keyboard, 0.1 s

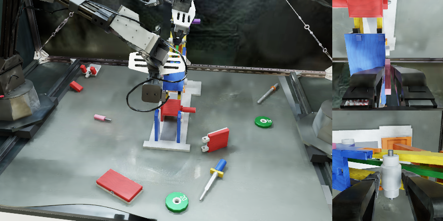R 33 367 931, -23 93 28, 12 -26 96, 22. L -12 431 843, 10 69 71, -99 0 13, 8. Camera 587, 0 56 83, 100 0 0

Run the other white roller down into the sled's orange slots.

R> f1 x22 L> x8
